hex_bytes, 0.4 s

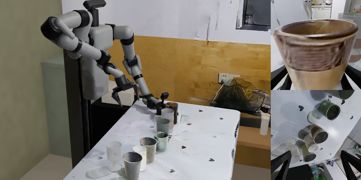R -28 601 1477, 37 90 -24, 92 -38 -3, 89. L 218 802 1763, 48 7 -87, -88 -1 -48, 73. Base. Camera 857, 0 34 94, 100 0 0

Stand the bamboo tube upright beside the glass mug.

80080080080080080000E7F380A81C7F781A80C003800800800
